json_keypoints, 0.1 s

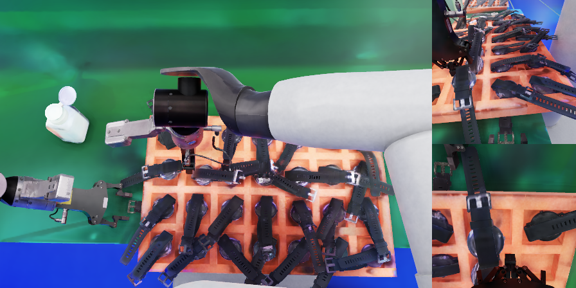R 358 123 53, -2 8 -100, 100 1 -2, 0. L 255 266 29, -4 -81 -58, -100 4 0, 42. Camera 132 11 866, 30 7 -95, 2 -100 -6
{"right": {"points": [360.2, 113.3, 172.6, 347.7, 123.0, 53.3, 367.7, 123.2, 52.9]}, "left": {"points": [259.4, 363.8, 98.5, 223.9, 267.7, 28.8, 285.9, 265.0, 28.5]}}

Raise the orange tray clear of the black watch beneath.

{"right": {"points": [363.7, 111.2, 180.8, 347.3, 121.0, 61.2, 380.1, 121.0, 61.2]}, "left": {"points": [260.0, 369.8, 114.7, 225.1, 273.6, 45.0, 286.6, 271.1, 44.8]}}
